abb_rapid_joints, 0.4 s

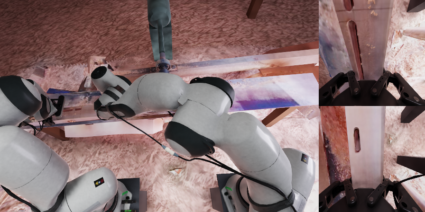R joints 51 46 1 -85 -2 130 142, 438 259 35, 0 -3 -100, -100 -1 0, 83. L joints 25 25 15 -130 20 163 108, 430 681 23, 0 25 -97, -100 -1 -1, 78. Camera 3 -1 910, 45 6 -89, -4 -100 -9
T_ROB_R: MoveAbsJ [51.2,45.7,1.1,-85.2,-1.6,130.2,142.2], vmax, fine, tool0;
T_ROB_R: g_MoveTo 83.2;
T_ROB_L: MoveAbsJ [25.2,25.4,14.7,-129.9,20.4,163.4,107.9], vmax, fine, tool0;
T_ROB_L: g_MoveTo 78.3;

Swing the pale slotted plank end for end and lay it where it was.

T_ROB_R: MoveAbsJ [51.3,45.8,1.0,-85.3,-1.7,130.3,142.7], vmax, fine, tool0;
T_ROB_R: g_MoveTo 89.6;
T_ROB_L: MoveAbsJ [25.1,25.2,14.6,-130.0,20.5,163.4,108.1], vmax, fine, tool0;
T_ROB_L: g_MoveTo 89.6;
